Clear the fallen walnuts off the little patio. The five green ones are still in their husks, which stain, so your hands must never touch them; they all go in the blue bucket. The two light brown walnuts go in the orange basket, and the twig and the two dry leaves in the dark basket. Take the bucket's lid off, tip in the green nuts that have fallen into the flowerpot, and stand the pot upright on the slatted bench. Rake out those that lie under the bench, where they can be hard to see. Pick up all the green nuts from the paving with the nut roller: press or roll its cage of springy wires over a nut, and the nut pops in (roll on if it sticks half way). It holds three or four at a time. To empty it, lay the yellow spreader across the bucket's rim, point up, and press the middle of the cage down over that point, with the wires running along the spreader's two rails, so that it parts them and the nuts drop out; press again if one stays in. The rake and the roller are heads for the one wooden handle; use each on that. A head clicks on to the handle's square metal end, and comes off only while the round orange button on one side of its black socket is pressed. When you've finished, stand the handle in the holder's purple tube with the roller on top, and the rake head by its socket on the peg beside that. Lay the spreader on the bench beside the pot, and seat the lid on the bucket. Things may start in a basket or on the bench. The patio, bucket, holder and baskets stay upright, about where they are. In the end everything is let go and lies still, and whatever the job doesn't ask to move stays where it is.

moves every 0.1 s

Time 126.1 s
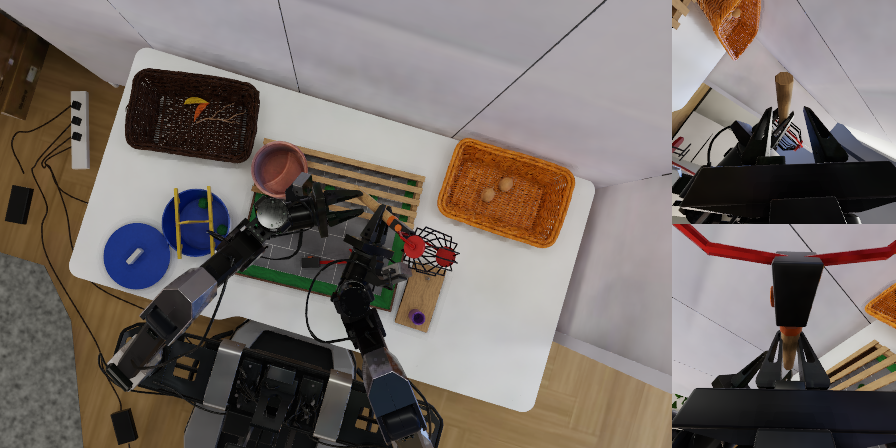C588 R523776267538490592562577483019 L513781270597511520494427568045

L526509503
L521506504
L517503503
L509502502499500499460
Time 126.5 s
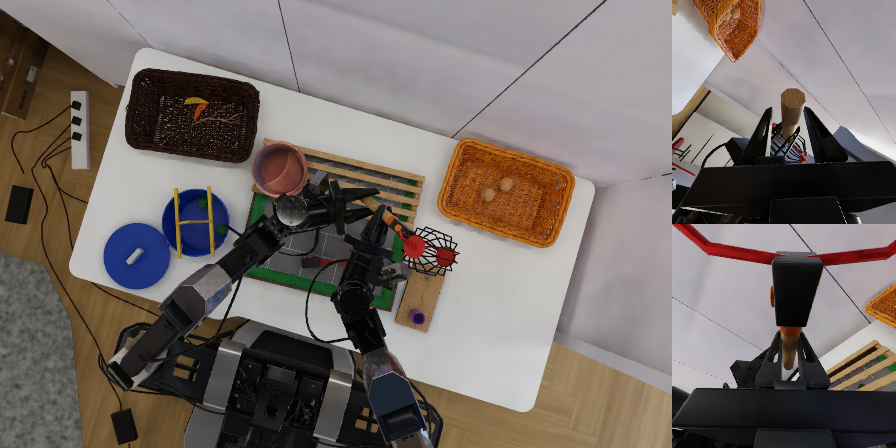C588 R523775267538489592562577483019 L521783271597511519495427568038

L504501501499500499460
L500501501499500500469
L500501500499501500482
L500501500500500500482
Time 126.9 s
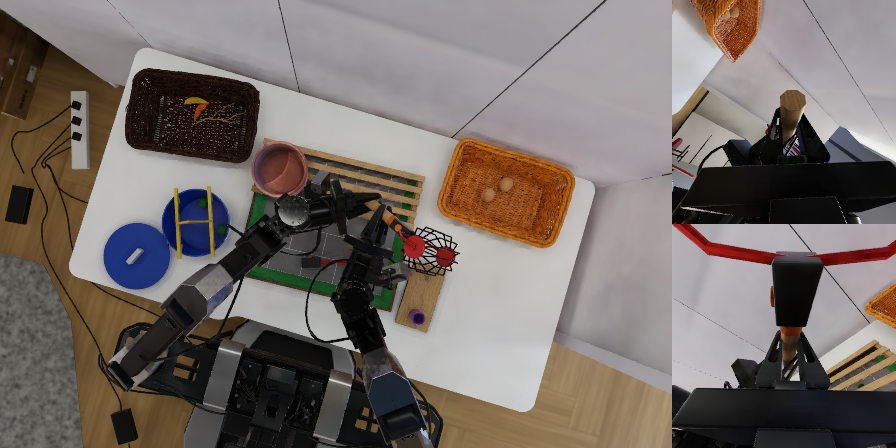C588 R523776267539490592562577483019 L521783271597511520494427568019

L500501500500500500482
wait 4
R500500500500500500527
R500500499500500500527
R495502487500500500521
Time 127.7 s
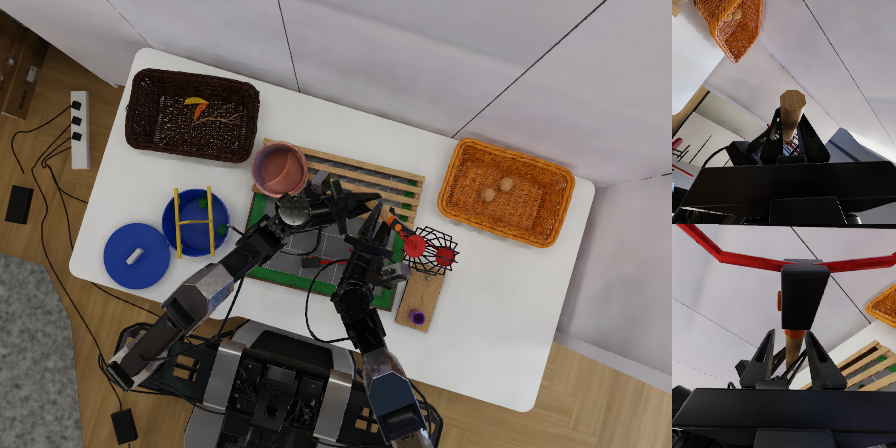C588 R523775267539489591561577483042 L521785272597512520495428569019

R489505475 L500498500
R491506463493493497500 L500496500
R497505457488485495500 L499495500
R511501458484480494500 L500495500
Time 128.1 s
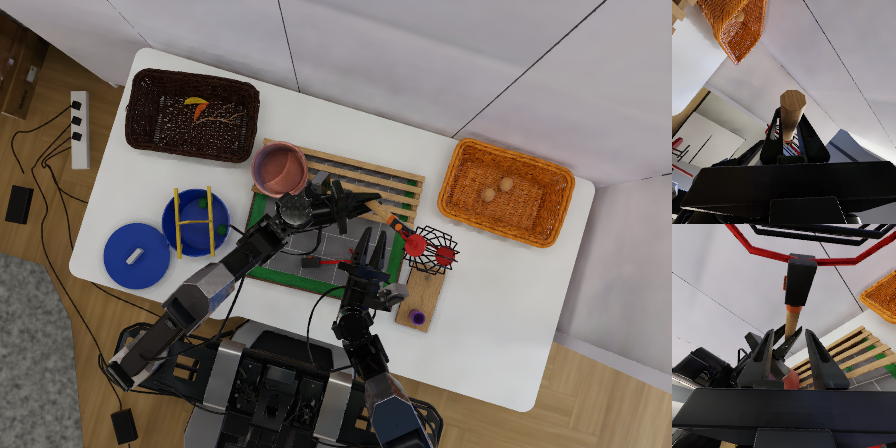C588 R518778254523498597568572485043 L521786272597513520495428569019

R520500464481478493500 L500495500
R525503467480480493500 L487492498
R524503468480480493500 L473491496501501499490
R518509468480479492500 L453483493502501499490
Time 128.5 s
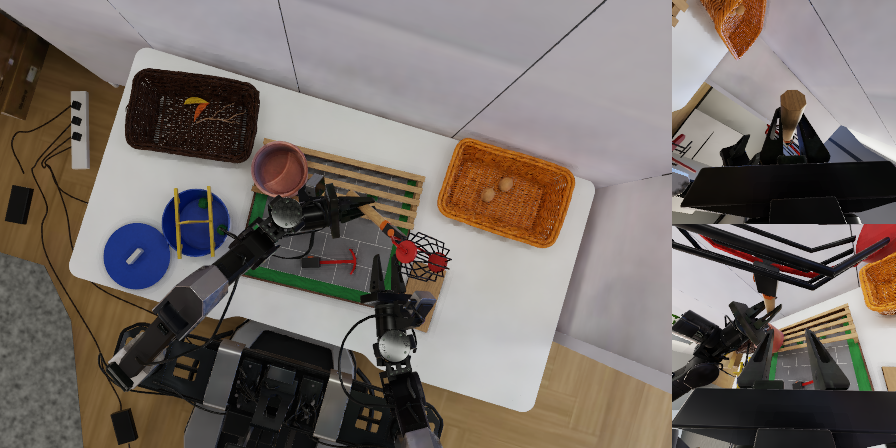C588 R523782241491527596579561491043 L516783269598511517496428569019

R516511468480479492500 L439480494503500499490
R510515468480479493500 L436482485511504498490
R507518468481479493500 L441486477520509496490
R501524468480478493500 L462499471526513495490
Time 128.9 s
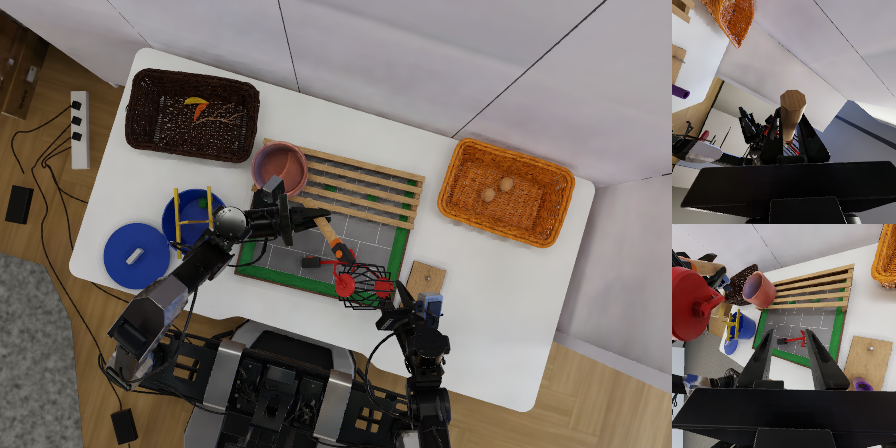C588 R525789228465554577586550504043 L494775261600503509498414551019

R498528468479479493500 L481509471529515494490
R495529469480480493500 L496515470530517494490
R494532471480480494500 L502519471530517494490
R495524478485485496500 L504519472530517494490
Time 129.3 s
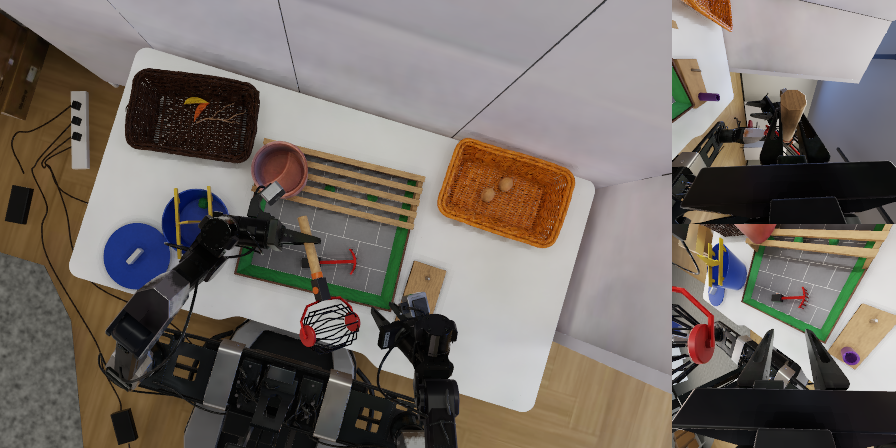C588 R522800215453574548588544518043 L491777249598494483495400507019

R498517486489491497500 L506518470531518494490
R499509493494495498500 L508518471530518494490
R500504497497499500500 L510517471530517494490
L519517476526515495490
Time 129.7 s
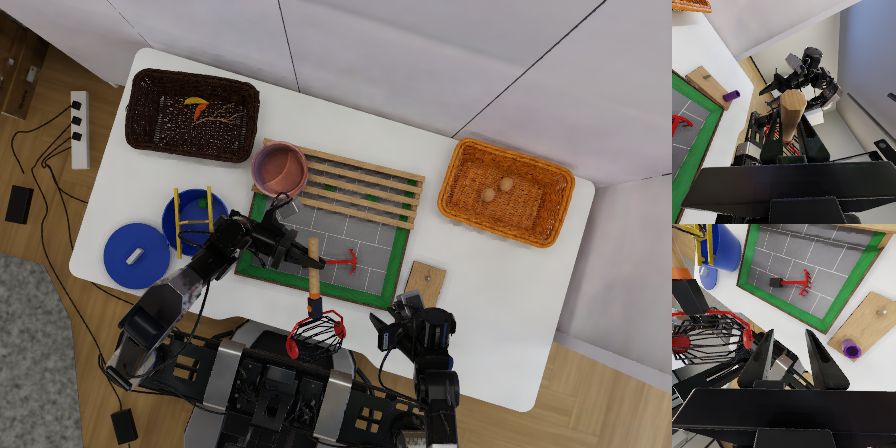C588 R522803213452578540588543521043 L493783238591499458482409463019

L526518479522514497490
L543521487516510498490
L556525494509507500490
L560526500505505500490
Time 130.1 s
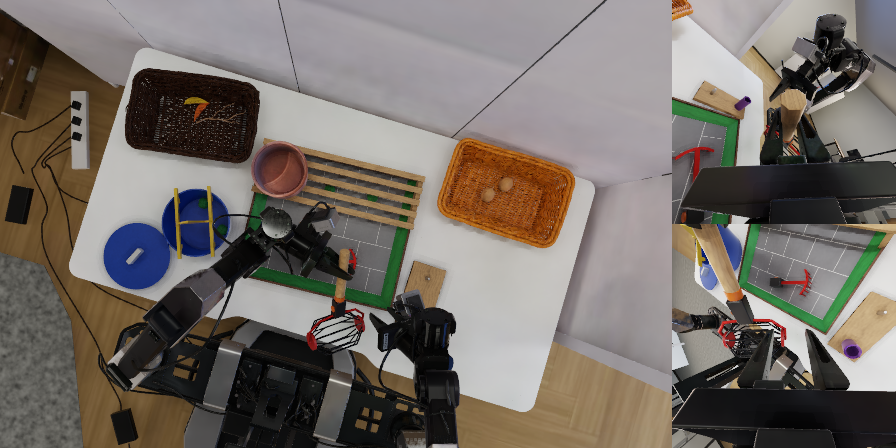C588 R522803213452578540588544521043 L510789233585506447472420447019

L557525503501503502490
L543519504
L530514502
L515507501
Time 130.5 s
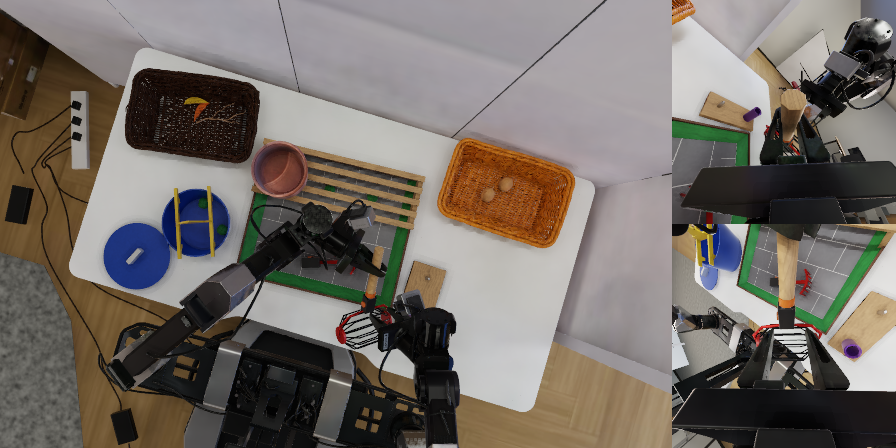C588 R522803213452578540588544520043 L525795235584507445472421446019

L506504500
L501504500
L501504500
L501504500
L501504500
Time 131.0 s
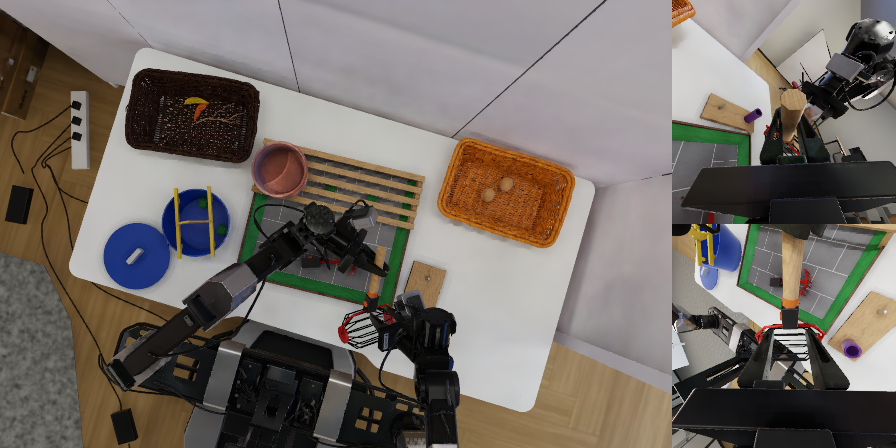C588 R522803213452578540588544520043 L525796235584507445471421446019

L501503500
L501503500
hold
hold
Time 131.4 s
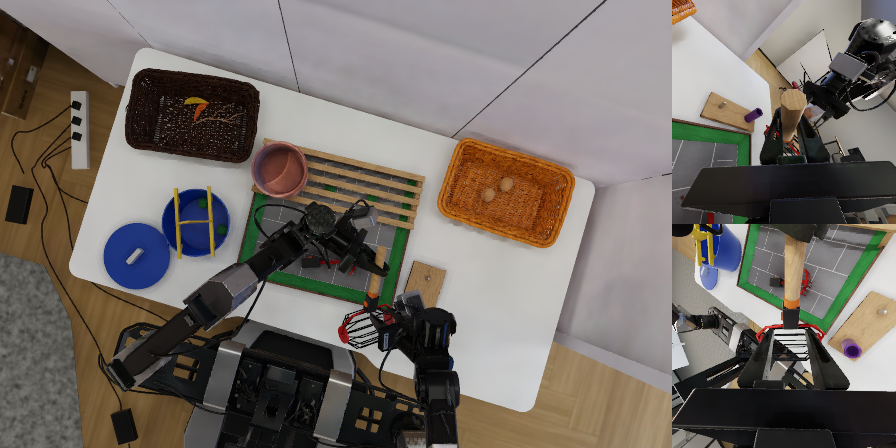C588 R522803213452578540588544520043 L526796235584507446472420447019

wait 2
R496507506502500501500
R492515511503501502500
R489520511502501502500
R487522509501500501500
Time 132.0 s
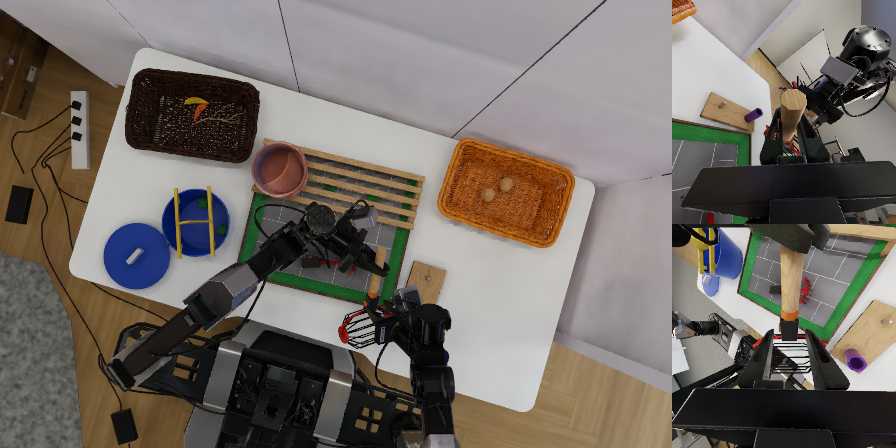C588 R519807217451575544587545521043 L526797235584507446472420447019

R488518507
R490515506
R494509503
R497505501
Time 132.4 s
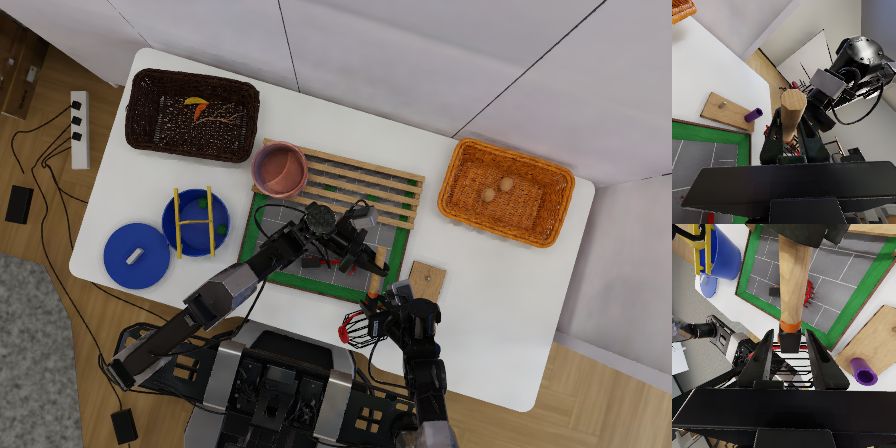C588 R517811219450575544587545521043 L526797235584507446472420447019

R499502500
R499502500
R499502500
R499502500
R499501500500500500460
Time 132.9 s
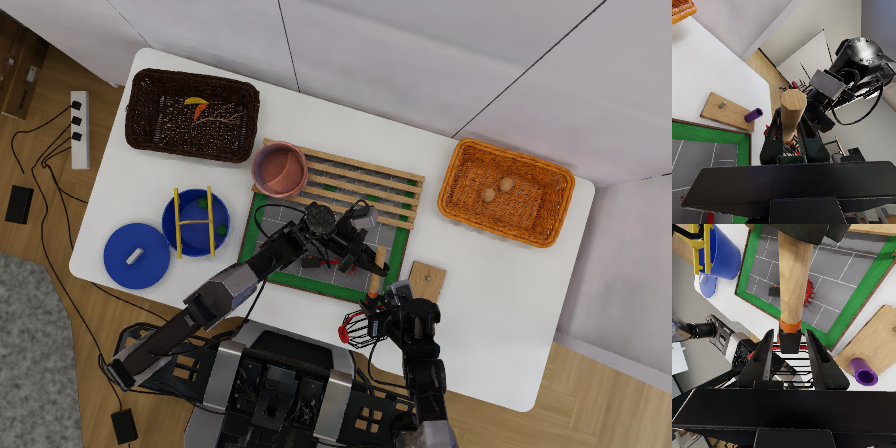C588 R517811219450575544587545521037 L526797235584507446472420447019

R499501500500500500460
R499500500500500500471
R499500500500500500477
R499500500500500500477
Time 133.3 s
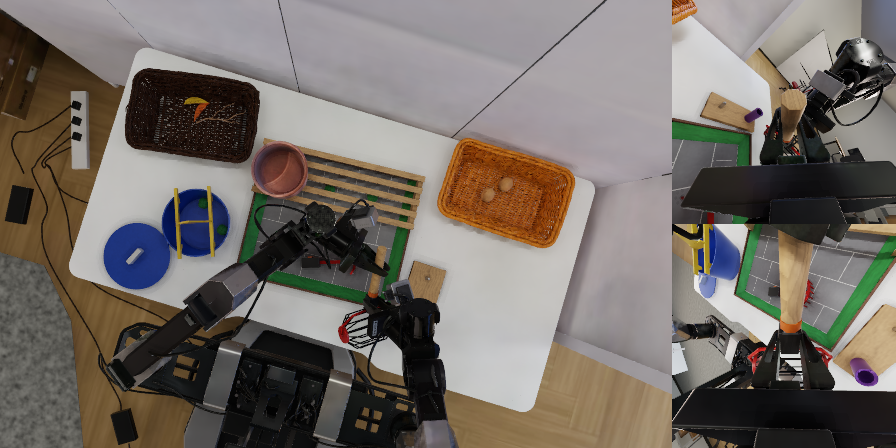C588 R517812219451575544587545521025 L526797235584507446473420447019

R499500500500500500477
R499501499499499500490
R499502497498499500490
R499503496499500500490
R499504495500502501490
R499506492501501501490
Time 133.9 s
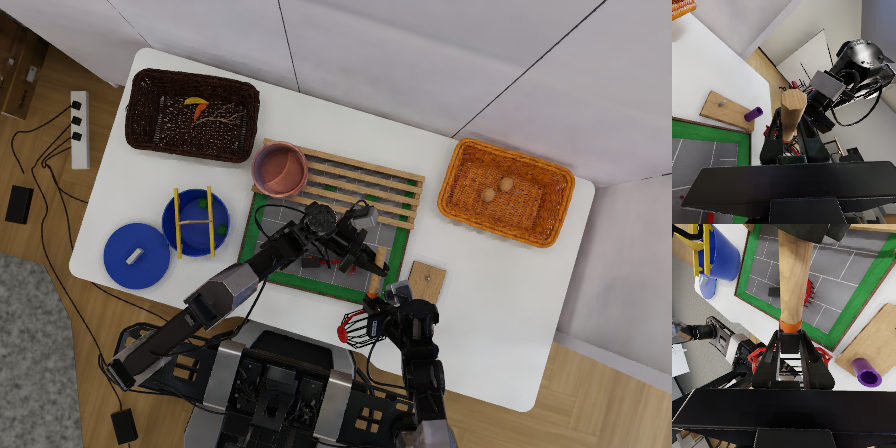C588 R516812219451574545587546520025 L526798234583508445473419447019

R499507490500499499490 L500497500
R499505491 L499496501
R499504494 L499496502
R499504494 L499496503
